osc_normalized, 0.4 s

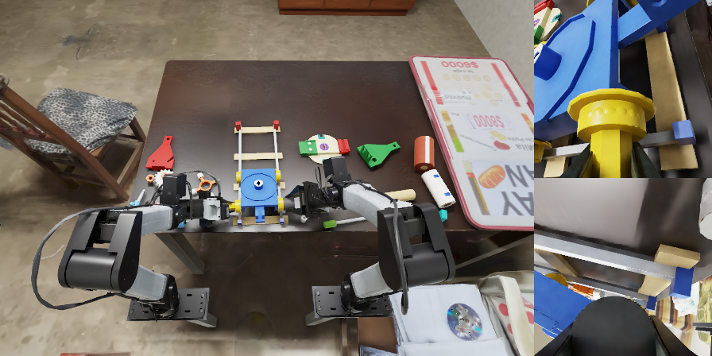R 271 -91 66, 17 72 -67, -96 -4 -29, 39. L 265 92 61, 27 -84 -47, -90 -4 -44, 22. Camera -98 -2 843, 51 -2 -86, -2 -100 2

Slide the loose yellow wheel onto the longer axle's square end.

[0.000, 0.000, 0.000, 0.000, 0.000, 0.000, 1.00, 0.011, 0.013, -0.006, 0.002, 0.005, 0.018, 0.06]
